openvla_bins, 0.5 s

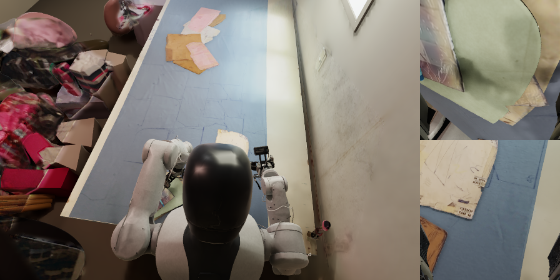R 263 104 1202, -8 -40 91, 99 -12 4, 120. L -210 238 1286, -27 73 63, 67 -33 67, 120. Camera 1241, 0 -54 -84

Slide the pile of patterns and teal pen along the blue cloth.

128 128 128 128 128 128 255 128 130 131 128 128 127 255
